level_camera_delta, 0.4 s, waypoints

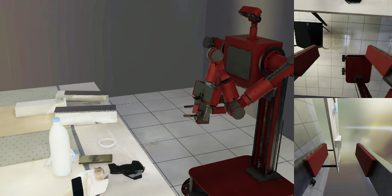R 240 781 1901, -99 -2 -12, 1 -100 0, 52. L 255 621 1473, -23 97 -10, -39 1 92, 92. Base. Head 0 45. Camera 875, 0 34 94, 100 0 0

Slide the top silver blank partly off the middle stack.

R500500500500500500499 L500500500500500500500 B515487500 E500499
